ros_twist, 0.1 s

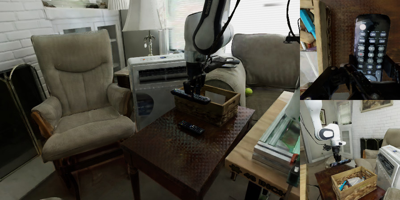R 390 59 173, -2 -2 -100, -3 100 -2, 50. Camera -20 682 523, 68 -59 -44, -68 -73 -7

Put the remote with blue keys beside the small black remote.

twist: {linear: {x: -0.022, y: 0.127, z: -0.074}, angular: {x: -0.01, y: 0.07, z: 0.04}}
gripper: {position: 0.011}
